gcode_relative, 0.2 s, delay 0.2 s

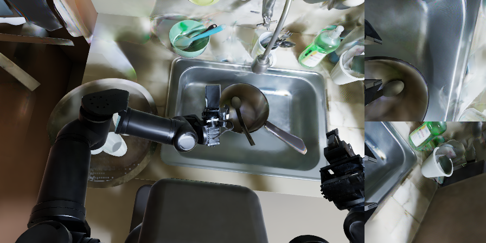R 331 -436 289, 69 -37 -62, -63 -73 -26, 54. L 449 -85 114, 62 -17 -77, 3 -97 23, 50. Camera 138 31 985, 27 2 -96, 12 -99 2

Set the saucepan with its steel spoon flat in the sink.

T1 G91 G1 X0.0 Y0.0 Z0.0 A0.0 B0.0 C0.0 S53.9
T2 G91 G1 X-1.6 Y0.2 Z15.8 A0.0 B0.0 C0.0 S49.8
